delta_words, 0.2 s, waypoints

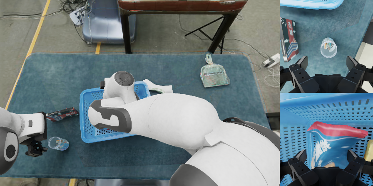R -184 796 268, -38 93 -3, 91 38 17, 85. L -394 672 102, 0 100 0, 26 0 -96, 80. Camera 853, -1 91 41, 100 1 0

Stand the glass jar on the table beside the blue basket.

R right 7 up 19 near 12 tipleft 1 open 1 L right 0
